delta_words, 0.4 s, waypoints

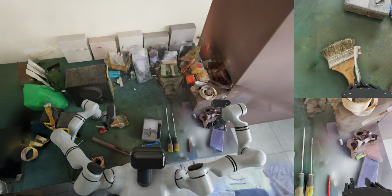R 422 1055 413, 0 99 13, 100 0 0, 35. L -246 1194 470, 18 98 2, 12 0 -99, 9. Camera 1243, 1 86 51, 100 -1 0

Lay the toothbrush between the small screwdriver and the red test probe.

R right 0 tipaway 0 open 1 L right 17 up 39 away 1 tipaway 0 close 9
